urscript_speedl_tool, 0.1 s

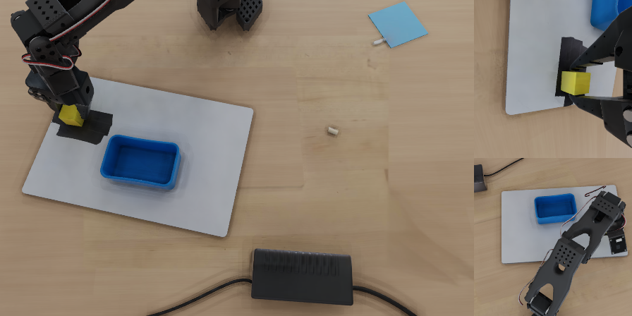R -246 429 214, -15 98 -11, 98 13 -17, 25. Camera 454, 1 95 31, 100 -1 0

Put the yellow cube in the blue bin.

speedl(in_tool([-0.044, 0.073, -0.116, 0.03, -0.09, 0.20]), a=5)
rq_move(255)
